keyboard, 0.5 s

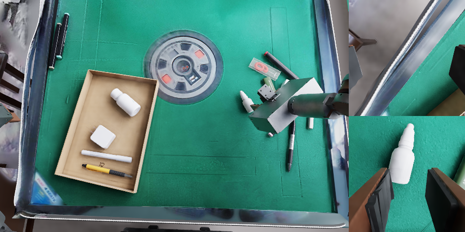R 209 703 202, -25 93 28, 76 1 65, 27. L -464 666 136, 0 96 26, 77 -17 61, 72. Camera 758, -3 97 24, 100 3 0

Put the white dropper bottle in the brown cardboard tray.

R> a11 r6 s1 i3 e11 j1 x1
